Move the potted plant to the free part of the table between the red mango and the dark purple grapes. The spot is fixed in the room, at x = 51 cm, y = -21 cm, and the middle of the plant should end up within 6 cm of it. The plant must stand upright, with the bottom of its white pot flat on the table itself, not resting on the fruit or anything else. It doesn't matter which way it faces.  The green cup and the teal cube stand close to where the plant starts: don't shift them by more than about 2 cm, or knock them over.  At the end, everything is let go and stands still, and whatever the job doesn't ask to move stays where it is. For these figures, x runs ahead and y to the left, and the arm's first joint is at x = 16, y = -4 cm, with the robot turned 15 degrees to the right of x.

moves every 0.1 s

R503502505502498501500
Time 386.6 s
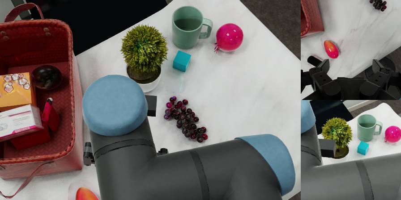C567 R495683292501600497600499492085

R506503510504496503500
R509505515506494504500
R511506517507492505500
R511507517507492505500
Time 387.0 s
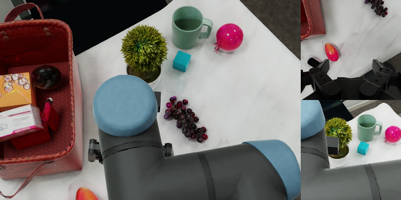C567 R496683295498600501600502496085

R512507517507492506500
R512508518508492506500
R512509518508492506500
R512509519508492506500
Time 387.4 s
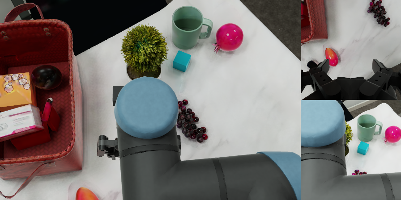C567 R499685300493599507600507503085

R511509517507492506500
R511509517507492506500
R511510518507492506500
R511510518508492506500
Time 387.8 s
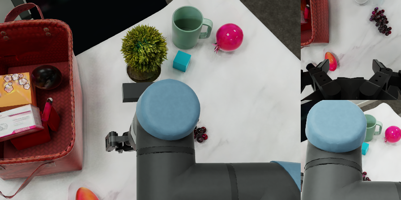C567 R501686304487598513599512511085

R512511519508491506500
R511510517508492505500
R511510517508492506500
R510510518508492506500
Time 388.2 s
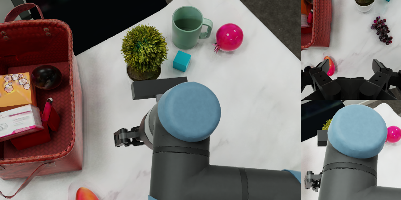C567 R504688309481596518597516519085

R510511518508492506500
R511511519508491506500
R510510517507492506500
R510511518507492506500
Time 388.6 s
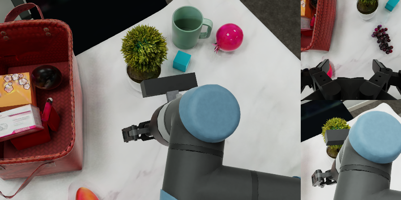C567 R506690314475594523594519527085

R510511518507492506500
R510512518508492506500
R510512519508491506500
R509512517507492506500
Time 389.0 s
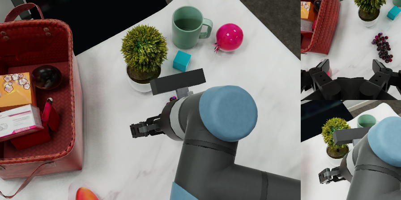C567 R508692318468591527591522535085

R509512517507492506500
R509512518507492506500
R509512518508492506500
R510512519508492506500
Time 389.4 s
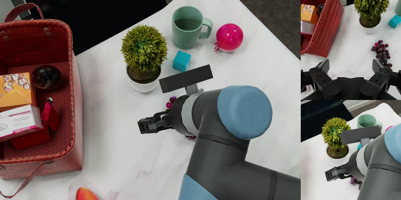C567 R510694322463588530588523541085

R509512517507492506500
R509512517507492506500
R509512517507492506500
R509513518508492506500
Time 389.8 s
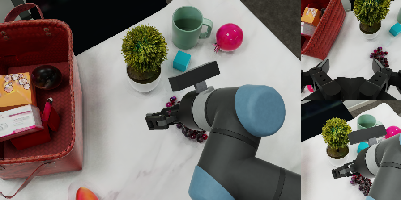C567 R512696327456584533584525549085

R509513519508491506500
R508512517508492506500
R508512517507492506500
R508512517507492506500
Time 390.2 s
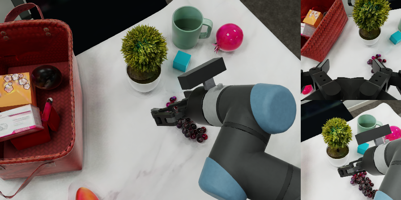C567 R515699332449579535578525557085

R508513518508492507500
R508513518508492507500
R508513517507492506500
R508513517507492506500
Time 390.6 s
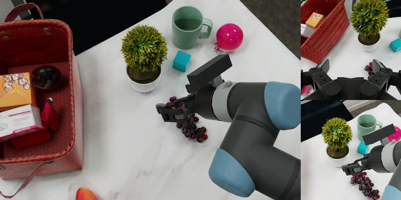C567 R516701337443573536573525564085

R508513517507492506500
R508512518508492506500
R508512519509492506500
R508511518508492506500
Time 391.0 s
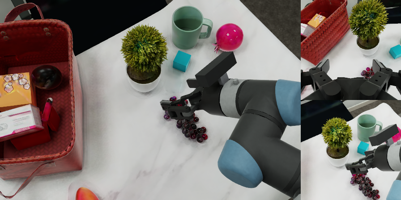C567 R518704341436568536567524571085

R508511519508492506500
R508511519508492506500
R508511519508492506500
R508511519508492507500
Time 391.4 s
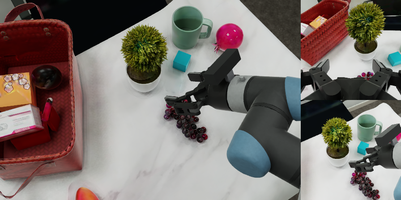C567 R520707346431562536560522577085

R508511518508492506500
R507511518508492506500
R507512518508492506500
R507512519508492506500
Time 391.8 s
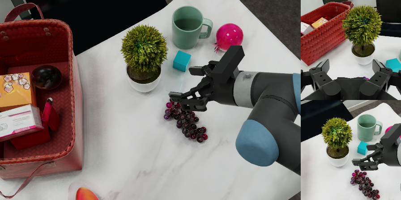C567 R521709350425556535554520582085

R507512519508492507500
R507511518507492506500
R507512518507492506500
R506512518507492506500
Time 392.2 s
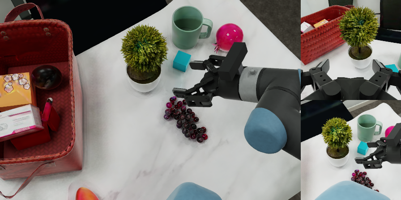C567 R522712355420550533547517587085

R506513519508492506500
R506513519508492507500
R506512518508492506500
R505512517507492506500
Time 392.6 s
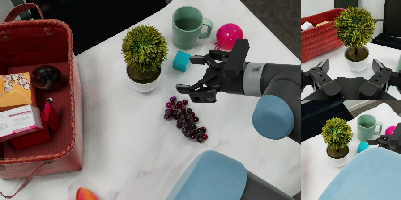C567 R524715359415544530540513591085

R505512517507493506500
R504512516507493506500
R503511515506493506500
R502511514506494505500
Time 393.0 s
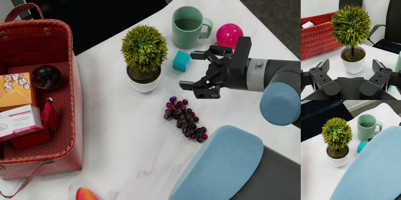C567 R525718363412538528534510594085

R501510513505494505500
R500508511505495504500
R499508509504495504500
R498507508504496503500
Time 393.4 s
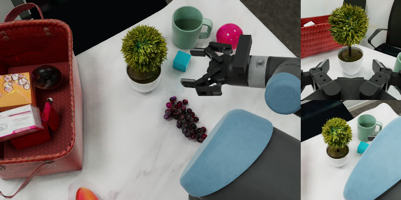C567 R525719366409534525529507595085

R498507507503496503500
R498507507503496503500
R498506506503497503500
R498506506502497503500
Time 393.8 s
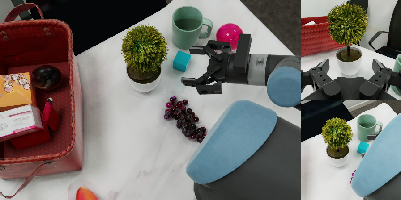C567 R525721368408531523526504596085

R497505505502497502500
R497505505502497502500
R497505504502498502500
R498504504502498502500
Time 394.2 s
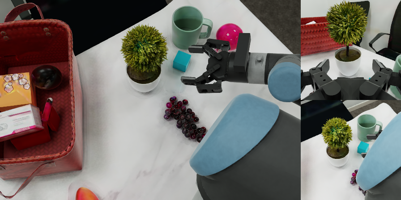C567 R525722369407530522524503597085

R498504503
R498504503
R498504503501498501500
R498503503
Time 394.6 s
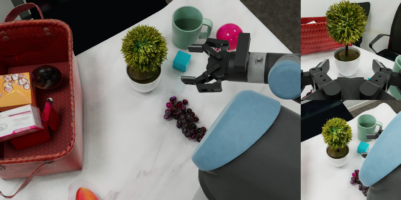C567 R525723370407528521523502597085

R498503503501498502500
R498503503
R498504502501498502500
R497504502
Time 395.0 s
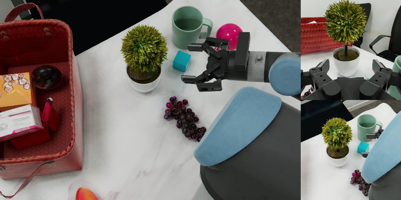C567 R525723371406527520521501598085

R497504502501498501500
R497503502
R498503502
R498502501
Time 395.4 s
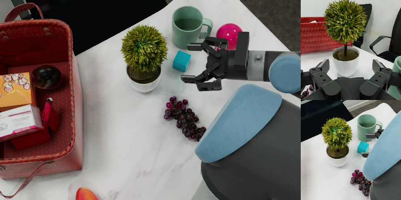C567 R525724372406527520520500598085

R498502500
R498501500
R498501500
R498501500
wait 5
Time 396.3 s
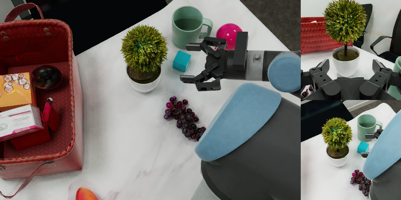C567 R524724372405526519520500598085

R495500499501500501460
R489501499501499502460
R483502499501499502460
R479503498
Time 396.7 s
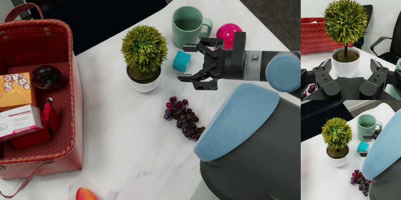C567 R523724372405525519519500598077

R479503498500499502465
R478504498500499502480
R477504499500499503494
R476504499
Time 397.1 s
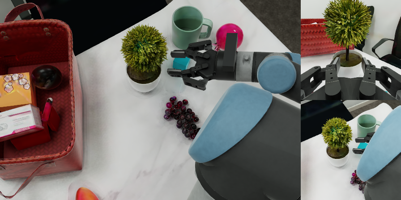C567 R517725372404524518518500598043

R475505499
R477504499500499502500
R477505500
R478504500500499502500
